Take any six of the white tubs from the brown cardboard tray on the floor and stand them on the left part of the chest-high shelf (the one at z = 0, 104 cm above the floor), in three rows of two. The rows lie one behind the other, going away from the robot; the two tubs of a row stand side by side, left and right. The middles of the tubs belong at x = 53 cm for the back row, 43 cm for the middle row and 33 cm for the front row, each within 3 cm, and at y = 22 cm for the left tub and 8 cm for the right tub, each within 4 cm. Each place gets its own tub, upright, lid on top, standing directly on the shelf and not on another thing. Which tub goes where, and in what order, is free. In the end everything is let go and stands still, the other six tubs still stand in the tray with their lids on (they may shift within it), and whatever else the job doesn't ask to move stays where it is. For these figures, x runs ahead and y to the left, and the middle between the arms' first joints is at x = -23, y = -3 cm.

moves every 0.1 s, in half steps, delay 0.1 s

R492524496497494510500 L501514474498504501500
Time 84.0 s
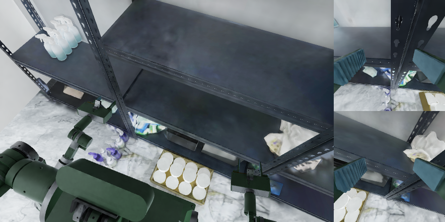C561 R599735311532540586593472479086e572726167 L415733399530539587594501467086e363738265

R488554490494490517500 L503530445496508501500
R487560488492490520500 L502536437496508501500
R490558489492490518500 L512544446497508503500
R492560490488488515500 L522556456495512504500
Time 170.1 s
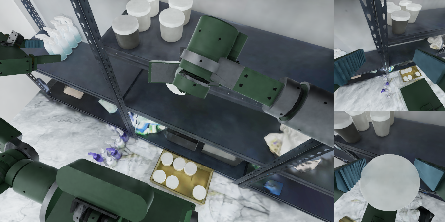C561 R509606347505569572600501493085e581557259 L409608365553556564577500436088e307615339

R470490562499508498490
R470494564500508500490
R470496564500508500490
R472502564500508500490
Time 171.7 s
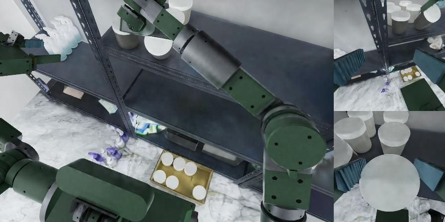C561 R494610388517568571597501476085e546571285 L409608365553556564577500436088e307615339

R507508531
R506508528
R505510524
R503506514500500500514
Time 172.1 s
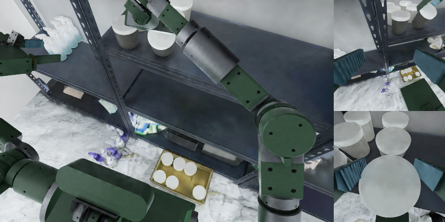C561 R497610395517568571597501476085e546575289 L409608365553556564577500436088e307615339

R501502504
hold
hold
hold
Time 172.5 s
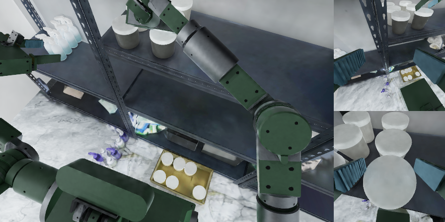C561 R497611396517568572597501475087e545575289 L409608365553556564577500436088e307615339

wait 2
R496476489
R494452479
R494456472
R493470469
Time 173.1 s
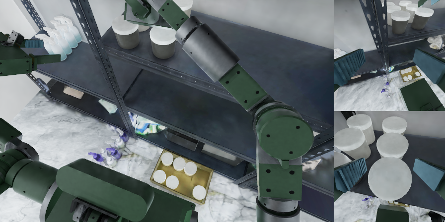C561 R496606394518568571597501475087e544574288 L409608365553556564577500436088e307615339

R495486481
R498496494e504504505
Re503506508
hold
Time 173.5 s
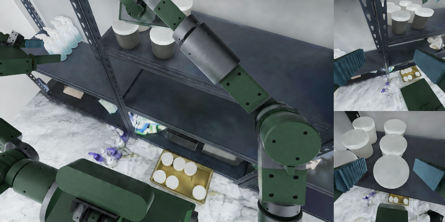C561 R495603390517568572597500476086e544572286 L409608365553556564577500436088e307615339

hold
hold
R497494486
R493488475
R489476457
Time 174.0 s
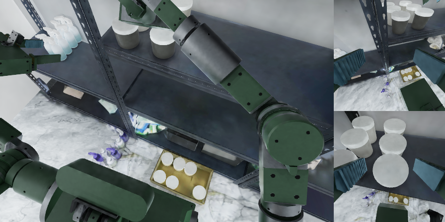C561 R494603388517568571597500476086e544572285 L409608365553556564577500436088e307615339

R486468444
R486464439
R482454423
R479442408504500499500
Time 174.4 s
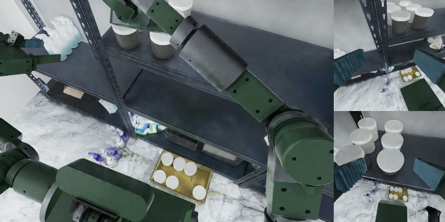C561 R491596376517568571597500476086e545567279 L409608365553556564577500436088e307615339

R483456436
R492474467
R498490488
R499496498
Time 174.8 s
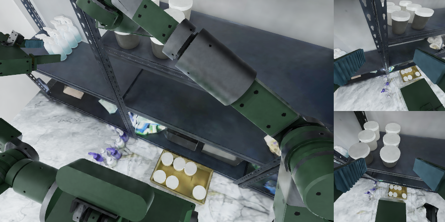C561 R489589365518567572597500476086e545562272 L409608365553556564577500436088e307615339

R500500500
hold
hold
hold
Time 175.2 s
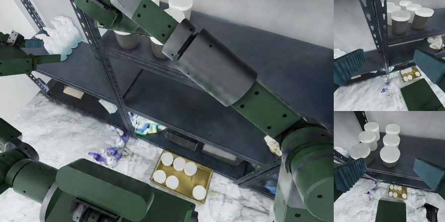C561 R489589365518567572597500476086e545561272 L409608365553556564577500436088e307615339

hold
hold
hold
hold
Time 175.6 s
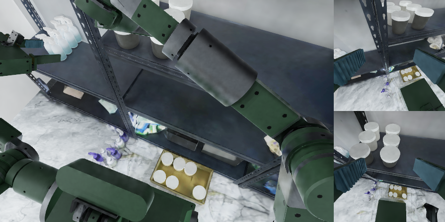C561 R489589365518567572597500476086e545561272 L409608365553556564577500436088e307615339

hold
hold
hold
hold
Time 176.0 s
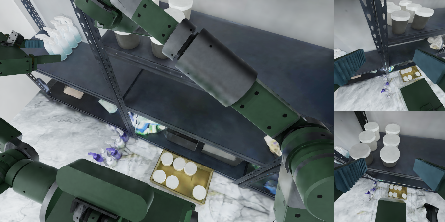C561 R488589365518567572597500476086e545561272 L409608365553556564577500436088e307615339

done
